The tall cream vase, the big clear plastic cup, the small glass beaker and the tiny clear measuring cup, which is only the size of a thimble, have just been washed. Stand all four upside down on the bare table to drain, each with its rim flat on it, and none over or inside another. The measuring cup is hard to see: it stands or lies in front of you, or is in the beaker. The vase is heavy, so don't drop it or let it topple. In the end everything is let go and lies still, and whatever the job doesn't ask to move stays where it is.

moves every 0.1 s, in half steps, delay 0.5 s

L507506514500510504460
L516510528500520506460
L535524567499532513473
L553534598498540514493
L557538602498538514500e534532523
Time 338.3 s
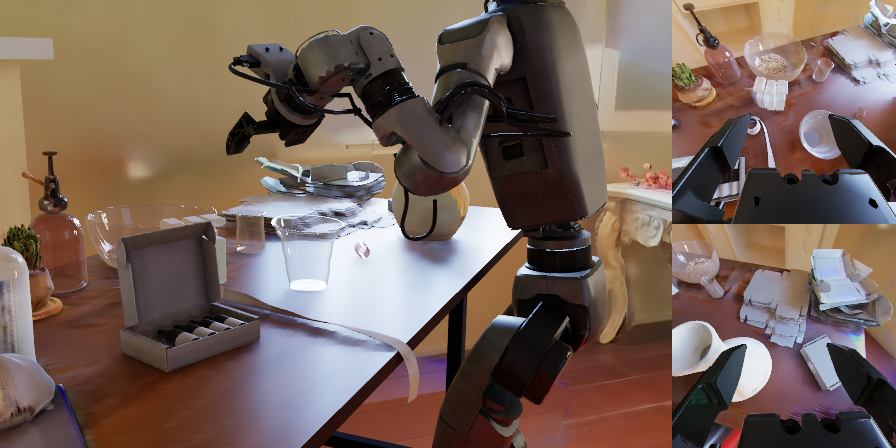C512 R547527613423563511518504598082e603518583 L474529493453559566577491563082e527525460

L551532591498532514500e531522515
L540524571501524509500
L531518556501518507500
L537526561500520506500
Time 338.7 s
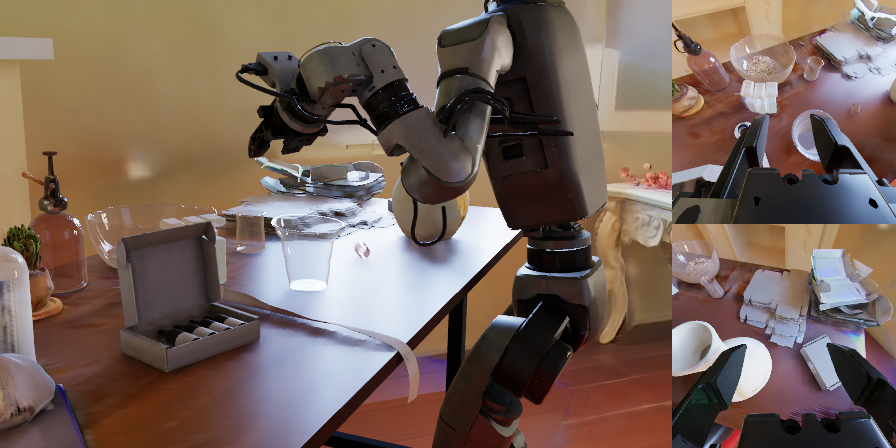C512 R547527613423563511518504598082e603518583 L479533502461556573586494551042e530529462

L548536576501524507500
L558546589501526509500
L562550595502526510500
L569558596502526510500
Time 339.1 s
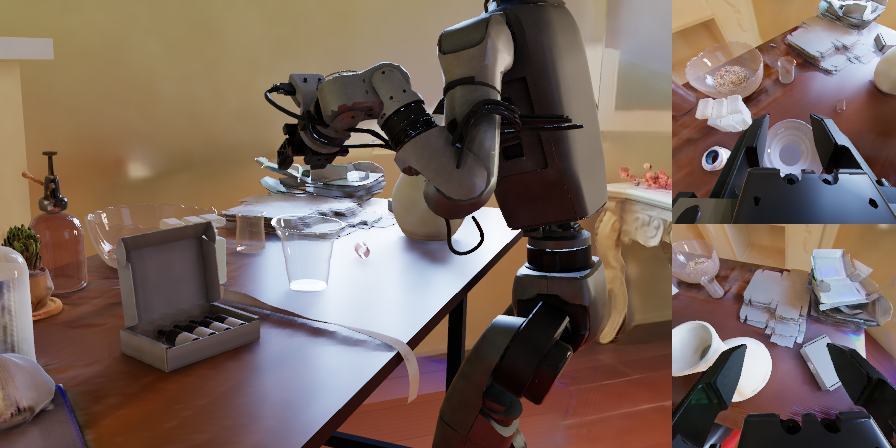C512 R547527613423563511518504598082e603518583 L486538515468555578592500538042e535533466

L571564595503526508500
L574576583505522504500
L578586573507518503500
L561582545509508499500
